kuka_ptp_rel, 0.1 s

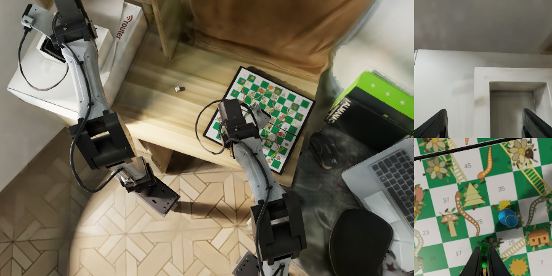R joints 53 116 84 -46 16 51, 292 78 109, 33 -1 -94, 0 -100 0, 7. L joints 57 92 86 -49 -35 -42, 140 619 311, -21 71 -67, 94 33 6, 59. Camera 4 -3 1170, 20 16 -97, 62 -79 0

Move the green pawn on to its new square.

R: PTP_REL {A1 0.09, A2 0.04, A3 0.04, A4 -0.03, A5 0.01, A6 0.25}
R: GRIP(1.8)
L: GRIP(60.1)
